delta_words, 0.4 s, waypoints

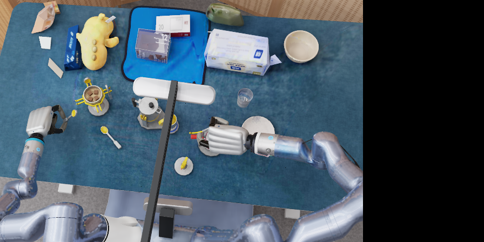R 110 1233 391, -3 93 37, -99 0 -10, 101, tips -21 69 139, -27 162 136, -27 82 75, -44 82 67, -61 88 57. L -395 1450 499, 85 46 27, -25 -10 96, 12, tips 28 97 107, 58 116 132, 54 83 87, 90 89 99, 80 91 59. Camera 1505, 0 95 32, 100 0 0

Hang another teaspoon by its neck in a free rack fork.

R right 0 open 3t500500500i500500500 L left 2 up 6 away 16 tipaway 1 ccw 5 tipright 15 close 12t500500500m500500500
